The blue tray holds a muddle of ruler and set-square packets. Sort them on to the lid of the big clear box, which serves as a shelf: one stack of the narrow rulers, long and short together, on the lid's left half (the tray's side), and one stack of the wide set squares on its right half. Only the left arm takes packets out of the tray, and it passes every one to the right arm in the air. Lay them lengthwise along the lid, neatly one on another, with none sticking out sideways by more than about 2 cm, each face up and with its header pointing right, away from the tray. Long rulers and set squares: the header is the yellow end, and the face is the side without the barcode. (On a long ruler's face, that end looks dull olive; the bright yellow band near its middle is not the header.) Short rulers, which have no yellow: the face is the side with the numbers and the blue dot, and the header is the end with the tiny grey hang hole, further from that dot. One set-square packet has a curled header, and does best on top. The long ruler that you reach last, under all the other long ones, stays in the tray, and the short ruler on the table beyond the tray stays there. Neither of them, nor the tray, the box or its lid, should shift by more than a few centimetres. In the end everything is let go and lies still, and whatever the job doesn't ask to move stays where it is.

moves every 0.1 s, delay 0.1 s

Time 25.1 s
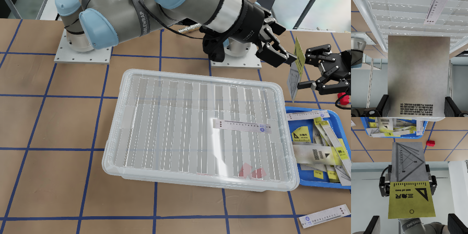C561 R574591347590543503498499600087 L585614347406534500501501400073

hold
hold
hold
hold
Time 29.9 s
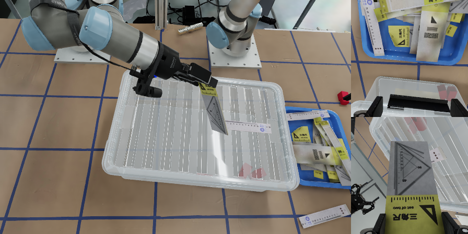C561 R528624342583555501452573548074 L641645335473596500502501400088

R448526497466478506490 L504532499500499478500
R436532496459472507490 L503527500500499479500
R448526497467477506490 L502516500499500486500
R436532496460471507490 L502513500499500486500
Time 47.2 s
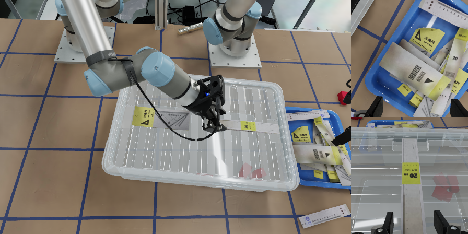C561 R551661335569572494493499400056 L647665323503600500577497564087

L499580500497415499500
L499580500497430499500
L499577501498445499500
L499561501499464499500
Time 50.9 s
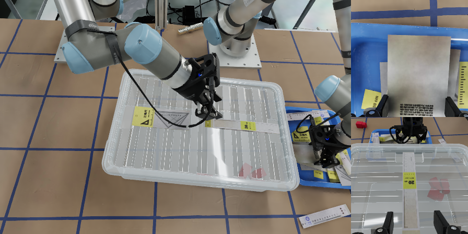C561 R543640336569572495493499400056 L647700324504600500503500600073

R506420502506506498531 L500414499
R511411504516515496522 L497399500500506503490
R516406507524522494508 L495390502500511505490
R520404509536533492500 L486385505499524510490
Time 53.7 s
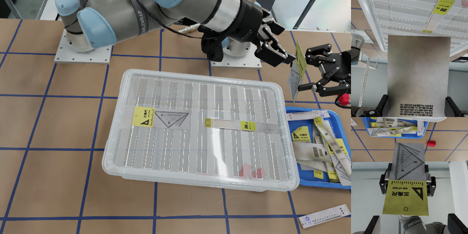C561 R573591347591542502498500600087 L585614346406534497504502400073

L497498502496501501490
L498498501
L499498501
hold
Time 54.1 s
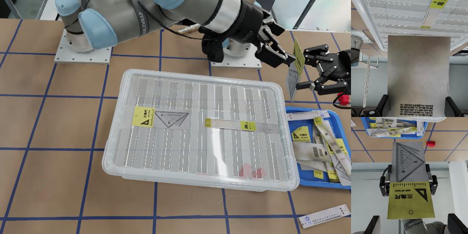C561 R573591347590543502497500600087 L585614347406533497503499400073

hold
hold
hold
hold
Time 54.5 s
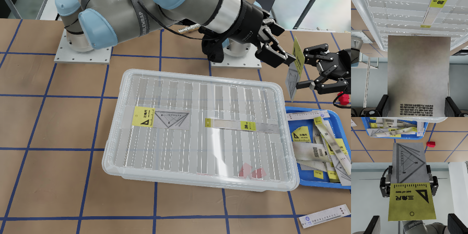C561 R573591347590543502497500600087 L584613347406533497503500400073

hold
R503502500
R505505500
R513511500
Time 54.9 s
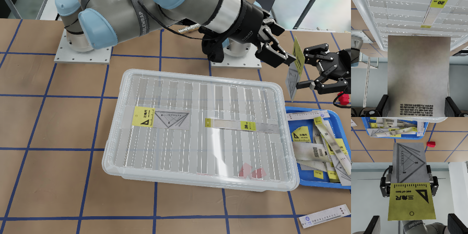C561 R573591346590543502498500600087 L585613347406533497503500400073

R520517500
R526520500
R530520501
R528518501
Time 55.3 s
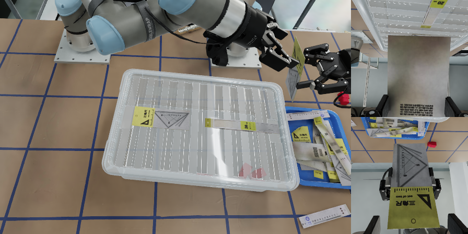C561 R578595346590543502498500600087 L585613347406533497503500400073

R524514501
R518510501
R512507501
R507504501500500500474
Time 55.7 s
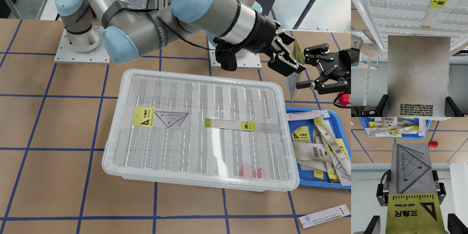C561 R583598346590543502498500600087 L585613347406533497503500400073

R505503501500500500474
R503502501500500500474
R502502501
R502502501500500500483
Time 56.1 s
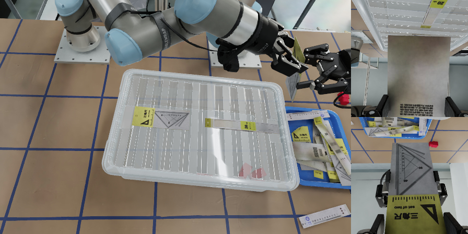C561 R584598346591542502498500600074 L585614347406533497503500400073

R501502501500500500488
R501502501500500500488
R500502500500500500488
hold
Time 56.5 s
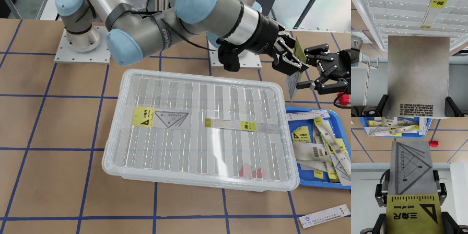C561 R584598346591542502498501600074 L585614347406533497503500400073

hold
L500500500501500500515
L500500500501500500515
L501499500501500500515
L503498501500500500515
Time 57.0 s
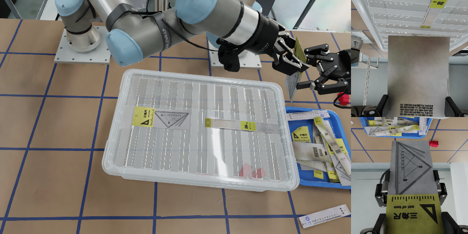C561 R584598346591542502498501600074 L585614347406533497503500400077

L518494500500500500511
L532490500
R492503500 L559486495500500498500
R485504499 L581484491500500496500
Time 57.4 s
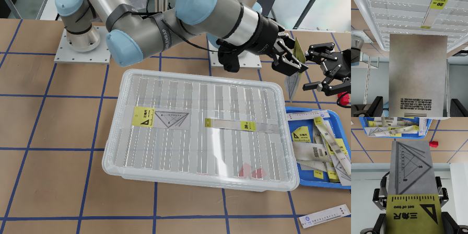C561 R584599346590543502498500600074 L592611346406534497503500400088

R464511498496498501490 L592493485500500485500
R446514497492496501490 L596502481500500476500
R425524496480491503490 L595526478501500464500
R409533495470486504490 L593546476501500455500
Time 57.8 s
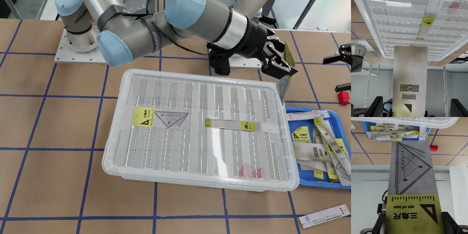C561 R575602346590544502495504600074 L611611343411546498503500400088

R398540494456478505490 L590564476501500449500
R418533496462481505490 L568554481501500460500
R414536496453476506490 L566561480501499458500
R414537496449472507490 L553565484500499456500
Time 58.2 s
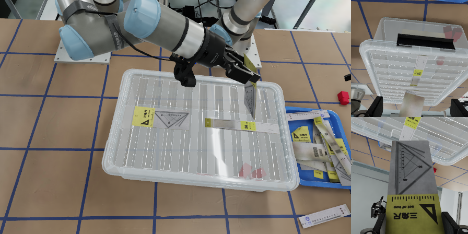C561 R551613344587549501477539589074 L632627337437578499502501400088

R428531497455475506490 L538552489500500465500
R423534496450471507490 L531559491500500461500
R439527497461477505490 L520542494500500472500
R432531496456473506490 L514548497500500467500
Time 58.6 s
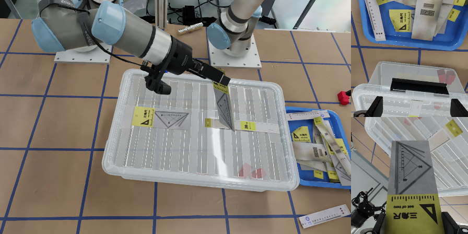C561 R533621343584554500457567560074 L640641335464593500502501400088

R445524497465478505490 L508534498500500476500
R435529497458473507490 L506543499500500470500
R447523498466478506490 L503532500500500477500
R436529497459472507490 L502527500500500478500
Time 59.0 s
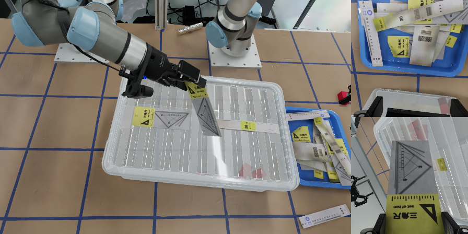C561 R519628342582558499444579526074 L642651335485599500502501400088

R448523497467477506490 L501516500500500485500
R436529496460471507490 L501513500500500486500
R448523497467476506490 L501508501500500490500
R440531497459468507490 L501505501500500493500
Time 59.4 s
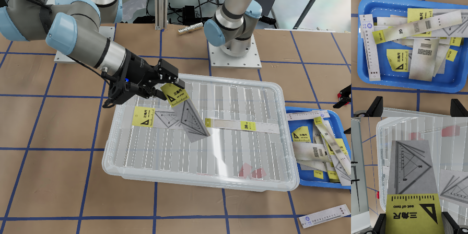C561 R505635341579562499438578489074 L642654335497600501502501400088

R434537496452461509490 L500502501500500496500
R439544496444453511490
R445549497439447513490
R460550498438444513490
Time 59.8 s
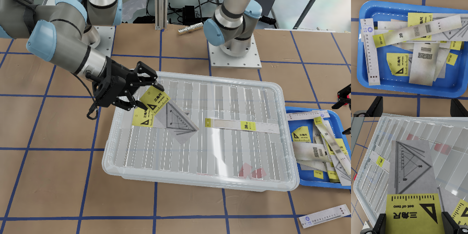C561 R493643340575566498443563447074 L642655335500600501502501400088

R473550499438442514490
R483544499444446513490
R490539499452452511490
R495528500465464508490
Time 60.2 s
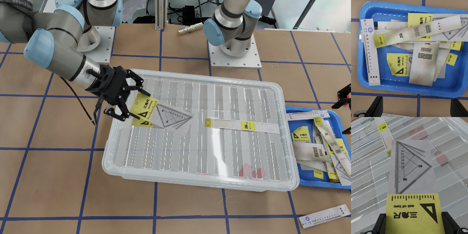C561 R486655340568573496476517404074 L642655335500600501502501400088

R498519500476475506490
R499511500486485504490
R500506500492492502490
R500503500496496501490
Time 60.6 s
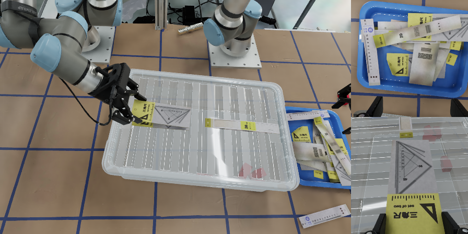C561 R486658340566575495492501400074 L642655335500600501502501400088

hold
hold
hold
hold
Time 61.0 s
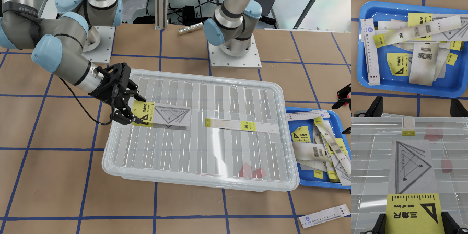C561 R486659340566575495493500400074 L642655335500600501502501400088

hold
R500500500 L505503499500504500500
R500502500 L510506499500509500500
R500505500 L524520498500525499463
R500508500 L538534497500541499463
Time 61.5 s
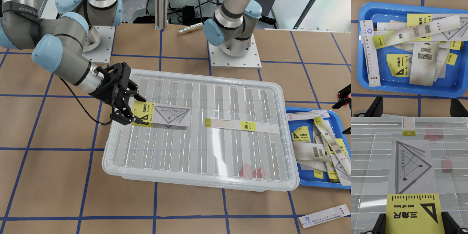C561 R486659340565575495493500400074 L644656335500600501497501400088

R501511500 L549548496500555499463
R501513500 L557559497500566499490
R501512500 L560565497501572498475
R500510500 L562568497501575498489
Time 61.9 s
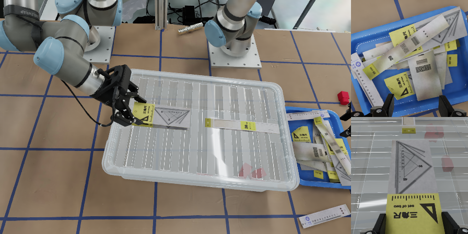C561 R486662340566575495493500400074 L658669334501600500445501416051

R500507500 L552570498501572498500
R500504500 L541570499501568498500
R500503500500500500514 L527562500501552499500
R500502500500500500514 L515554500501537499500
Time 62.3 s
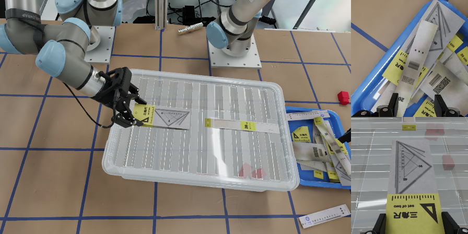C561 R486663340566575495493500400074 L668683333503600500411502454051

R500501500500500500514 L508539501501522500500
R500501500500500500514 L503526501501512500500
R500500500500500500513 L501515501501506500500
L500509501
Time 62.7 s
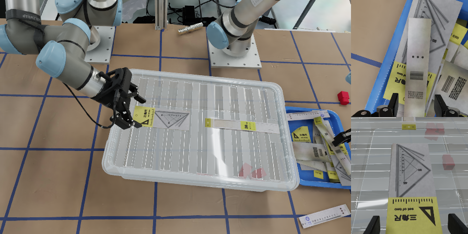C561 R486664340566575495493500400087 L670692333503600500404503471051

L500505501
L500503500
L500502500
hold
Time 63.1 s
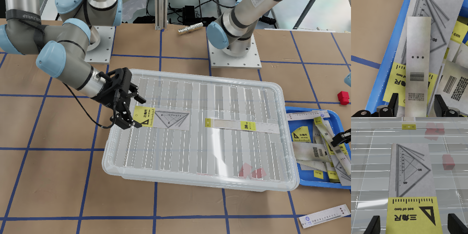C561 R486664340566575495493500400087 L670693333503600500404503472051

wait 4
R500498500 L500501500
R500496500 L500503500499500500500
R500489499 L500508501
R500482499 L500513501498500500500
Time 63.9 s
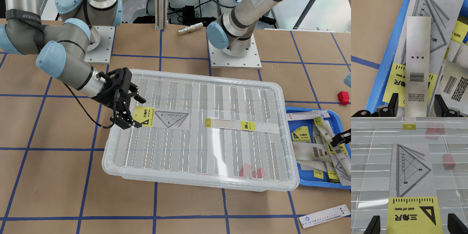C561 R486663340566575495493500400087 L670693333503600500404503472051

R499475499 L500516501
R497470500 L500518501
R496467500 L500517500
R494466500 L500514500
